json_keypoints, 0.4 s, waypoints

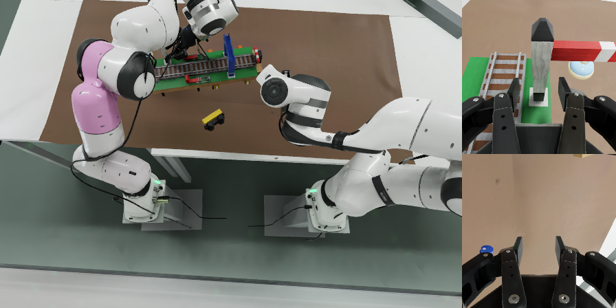R 329 -176 195, 50 -27 -82, 86 7 50, 45. L 525 313 134, -19 80 -57, 97 23 1, 50. Camera -195 18 1042, 30 1 -95, 5 -100 1
{"right": {"points": [268.7, -143.5, 293.2, 301.2, -178.4, 178.4, 356.8, -174.2, 211.0]}, "left": {"points": [546.8, 217.1, 202.5, 558.4, 321.1, 134.2, 490.7, 304.8, 133.4]}}

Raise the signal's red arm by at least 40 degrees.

{"right": {"points": [267.9, -142.8, 293.5, 300.2, -177.6, 178.6, 356.2, -173.3, 211.5]}, "left": {"points": [546.2, 230.4, 194.5, 576.0, 340.9, 130.0, 471.4, 316.8, 129.7]}}
